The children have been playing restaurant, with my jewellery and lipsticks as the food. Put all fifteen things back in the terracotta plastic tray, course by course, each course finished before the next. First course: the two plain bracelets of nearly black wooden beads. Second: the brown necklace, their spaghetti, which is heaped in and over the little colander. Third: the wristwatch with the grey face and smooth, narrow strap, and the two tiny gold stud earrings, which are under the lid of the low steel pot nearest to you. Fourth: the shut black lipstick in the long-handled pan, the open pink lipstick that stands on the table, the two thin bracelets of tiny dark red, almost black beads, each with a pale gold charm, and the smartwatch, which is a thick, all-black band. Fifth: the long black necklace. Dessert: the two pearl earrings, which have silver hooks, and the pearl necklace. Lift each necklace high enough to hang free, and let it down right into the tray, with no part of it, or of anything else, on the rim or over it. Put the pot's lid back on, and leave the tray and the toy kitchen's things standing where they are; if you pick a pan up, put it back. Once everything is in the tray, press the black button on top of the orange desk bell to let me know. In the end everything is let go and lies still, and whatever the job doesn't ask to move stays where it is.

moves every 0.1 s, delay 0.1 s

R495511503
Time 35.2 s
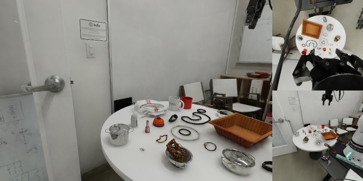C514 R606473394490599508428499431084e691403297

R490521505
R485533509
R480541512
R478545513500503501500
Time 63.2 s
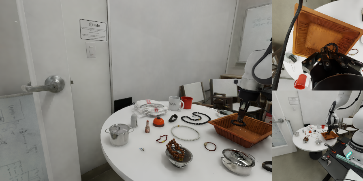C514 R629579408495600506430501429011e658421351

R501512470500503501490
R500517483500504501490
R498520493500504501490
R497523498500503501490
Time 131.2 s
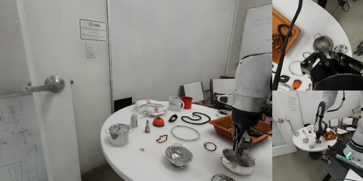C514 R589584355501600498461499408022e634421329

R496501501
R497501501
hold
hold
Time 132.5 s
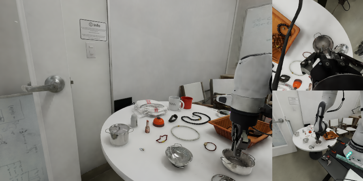C514 R588585356501600499460500408022e633422329

R502519501
R501521501
R500520501
R499517501
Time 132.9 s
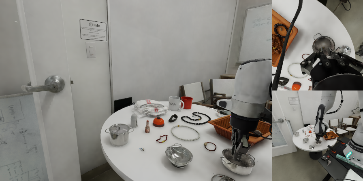C514 R588589356501600500460500408022e630425331

R499515501
R499512501
R499511501
R499510501
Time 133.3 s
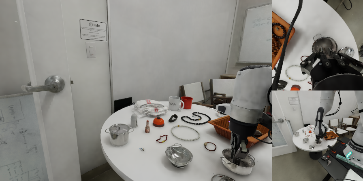C514 R589594356501600500460500408022e627429333

R499510501
R499508500
R499505500
R499503500
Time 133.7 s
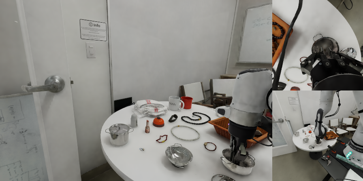C514 R589596356501600500461501408022e625431333

hold
hold
hold
hold
R499500499499499501477
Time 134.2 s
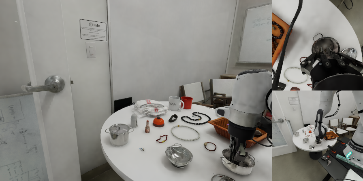C514 R588597356501600500460500408022e625431334

R499500499500499501477
R500500500500499501480
R501500500500499500489
R501500499500499500493
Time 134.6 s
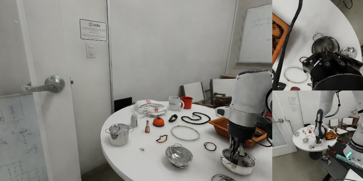C514 R588597356500600500460500408007e625431335

R501500499500499500493
R501500499500499500493
hold
hold
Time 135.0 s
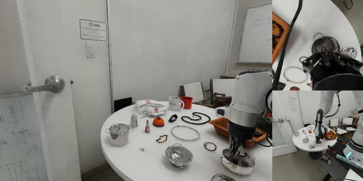C514 R588597356500600500461500408007e625431335

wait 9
R501487500
R501475500
R501457500
R501440499
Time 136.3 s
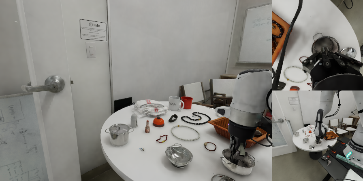C514 R588595356500600500461500408007e627430334

R512433508499501499493
R523431518499502499493
R534446527500505498493
R541461532500507498493
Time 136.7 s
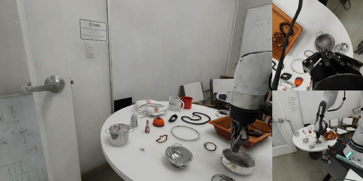C514 R589581359499600500460499408007e636420330

R542475532500508498493
R540484531499508498493
R538489531499508499493
R536491532499508499493
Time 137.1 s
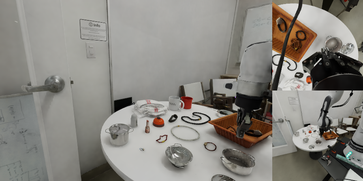C514 R600575370500600501453500412007e645415331

R535493533499508499493
R533495533499509500493
R532499532498509500493
R531502532498509500493
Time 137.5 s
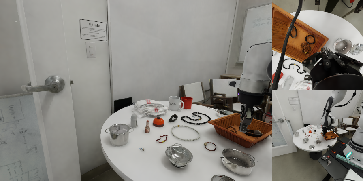C514 R611575380500600501447501415007e649414335

R529510532498509500493
R526516532499509500493
R519525530499508500493
R512530526500507500493
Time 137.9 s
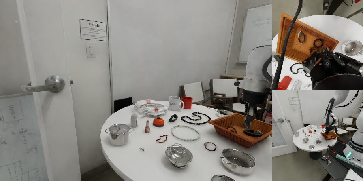C514 R621576388501600500441500420007e652415339

R505529521500506501493
R498528515500504501493
R494525511
R493521510
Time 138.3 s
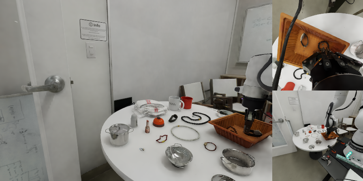C514 R626585392501600499437500423007e650421348

R492517509
R493514509
R494512509
R494511509
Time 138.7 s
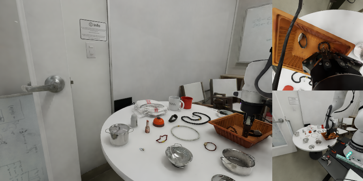C514 R626590393501600499436500423007e648426352

R494507509
R494507508
R494507508
R494505508
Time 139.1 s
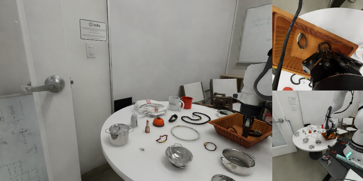C514 R626593393501600499436500423007e647428353

R495504508
R495502508
R495501508
R494500508
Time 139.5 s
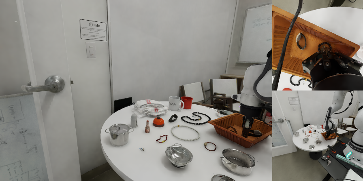C514 R626594393501600499436500423007e647428354

R494500507
R495500506500501501514
R497501504500501500513
R499501501500500500513
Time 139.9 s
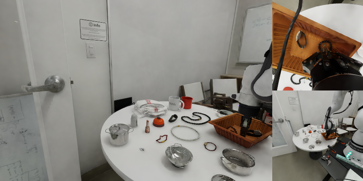C514 R624594395500600500436500424011e646429354

R500501500499500500505
hold
hold
hold
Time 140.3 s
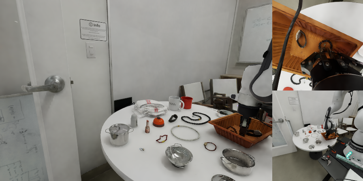C514 R624594395500600500435500424020e646429355

hold
R501499498
R501499498
hold
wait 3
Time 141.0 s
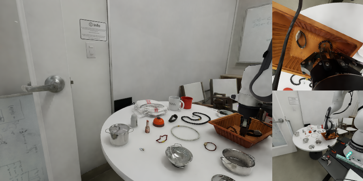C514 R624594395500600499435499424020e647429355

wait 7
R500487500
R500475500
R499458499
R500444496
R495445485
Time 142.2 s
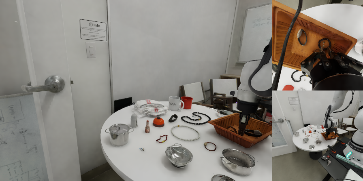C514 R623588396499600498435498424020e649425351

R489451475
R481465464
R476477459
R475488458502501498512
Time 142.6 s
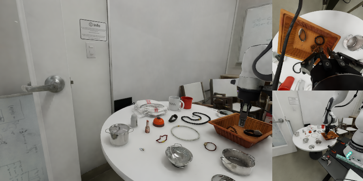C514 R617574391498600498436497423020e652416340

R475494460502501498512
R475498462502502498510
R475499464502502498500
R474501466502502498500
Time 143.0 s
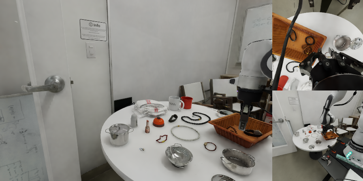C514 R608572379499600498437498423032e650413333

R473502466502502499500
R473504466502502499500
R473506466
R472508466
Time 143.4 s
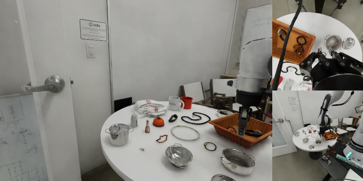C514 R599572368500600497436498423032e647413329

R470511466
R469514466
R467516467
R465518469503501500500
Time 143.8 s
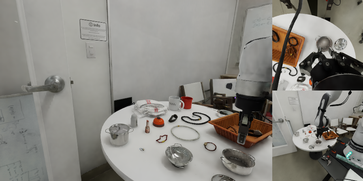C514 R591573356500600497436498423032e643414325

R463520470503501500500
R463522471503501500500
R463523472503501500500
R472520481503501501500
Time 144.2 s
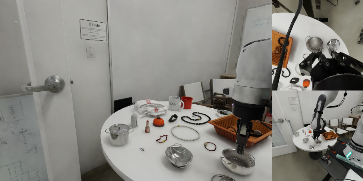C514 R582576346501600497436498423032e637416321

R475520484503502501500
R478520487503502501500
R479519488503502501500
R480518488503501501500
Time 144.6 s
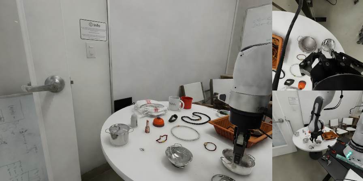C514 R576579340501600497436499423032e632419319

R485516492503501501500
R487516494503501501500
R489516496503502501500
R489516497503502501500
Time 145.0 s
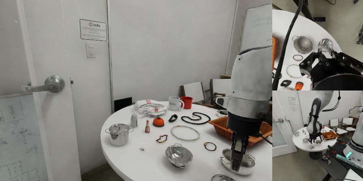C514 R573581336502600497436499423032e629421318

R489516496503501501500
R489516496503501501500
R489516496503501501500
R490515497503501502500
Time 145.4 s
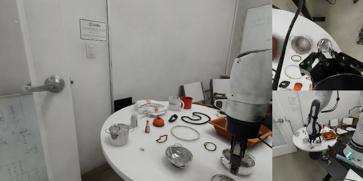C514 R571583335502600497436499423032e628422318

R492513498503502502500
R494512499502502501500
R494510499
R494509500
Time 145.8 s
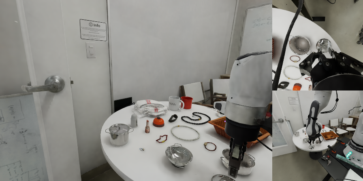C514 R571584334502600498436499423032e626423317

R495509500
R496509500
R496509500
R497507500
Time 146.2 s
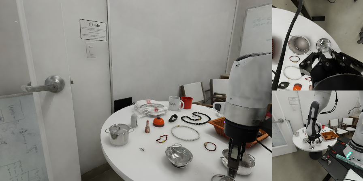C514 R570585334501600498435499424032e625424317

R498504500
hold
R500498502
R500497502
